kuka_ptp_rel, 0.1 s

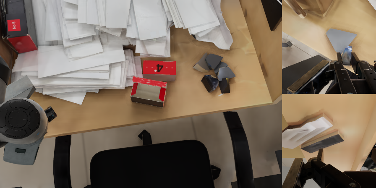R joints -2 -64 -8 -159 -5 127 -6, 353 -506 403, 51 -1 -86, -1 100 -2, 87. L joints 74 27 -108 -170 72 132 51, 228 299 40, 20 28 -94, 50 -86 -14, 23. Camera 6 -11 861, 32 0 -95, -13 -99 -5

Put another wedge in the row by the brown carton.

R: GRIP(88.0)
L: PTP_REL {A1 0.46, A2 0.68, A3 -0.79, A4 0.11, A5 -0.52, A6 -0.72, A7 0.40}
L: GRIP(0.0)
